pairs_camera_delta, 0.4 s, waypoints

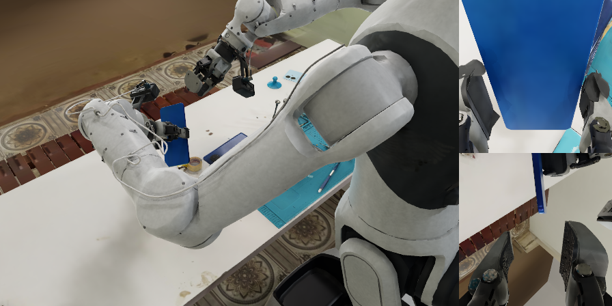R -90 -165 996, -63 74 24, -50 -15 -85, 42. L -149 -44 1002, 42 8 90, 90 -16 -40, 73. Camera 812, 0 -72 -69

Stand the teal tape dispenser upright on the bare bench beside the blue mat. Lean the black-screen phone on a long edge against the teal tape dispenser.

R: position x=-17 y=+13 z=+6 rotation rx=+4.0 ry=-5.1 rz=-1.1 grip=-1 | L: position x=+0 y=+0 z=+0 grip=-41
